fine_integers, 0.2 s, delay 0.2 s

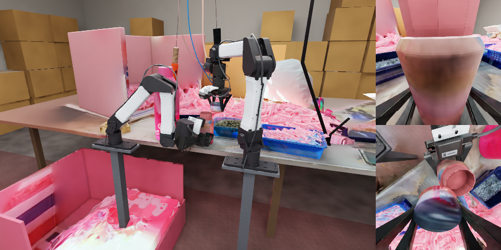R 202 -130 194, 5 2 -100, 50 86 5, 65. L 194 -74 48, 95 -31 -7, -31 -95 0, 80. Camera -813 -326 447, 90 30 -32, 32 -95 0
20162,-12951,19382,8105,29863,558,6478,19446,-7420,4757,21257,-3363,19842,7960

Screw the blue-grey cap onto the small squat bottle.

20172,-11335,19383,8276,29690,446,6150,19442,-7424,4759,21249,-3373,19829,3867
